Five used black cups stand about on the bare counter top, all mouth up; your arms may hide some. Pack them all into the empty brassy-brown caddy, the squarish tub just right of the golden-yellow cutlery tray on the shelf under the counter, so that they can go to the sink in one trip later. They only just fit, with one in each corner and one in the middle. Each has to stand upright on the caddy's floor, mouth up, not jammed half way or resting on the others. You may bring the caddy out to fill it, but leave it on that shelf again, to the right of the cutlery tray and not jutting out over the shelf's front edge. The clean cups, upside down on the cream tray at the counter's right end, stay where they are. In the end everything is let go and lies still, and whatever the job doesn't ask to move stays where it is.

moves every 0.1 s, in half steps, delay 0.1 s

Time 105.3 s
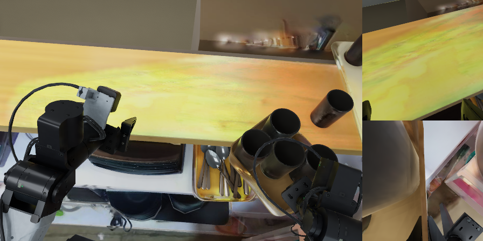C563 R577662281531588537559513420004 L469642327537552577590500457083

R521484468514512496497
R511484480514504496497
R505484493514500496497
R502484500514498496497
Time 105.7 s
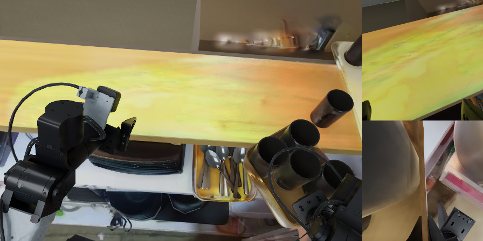C563 R582662273535588532549512414004 L469642327537552577590500457083

R502484502515498496497
R506484497515500496497
R508484499515500496497
R506484501514498496497
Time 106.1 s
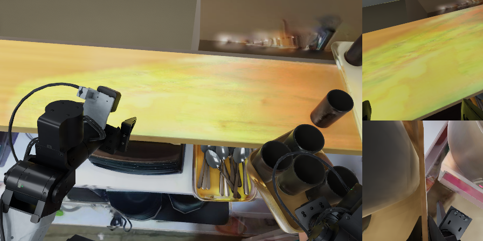C563 R582662270536588532546513412004 L469642327537552577590500457083

R505484503513498494497
R501482508515496494497
R498482512515494494497
R498482514515494494497
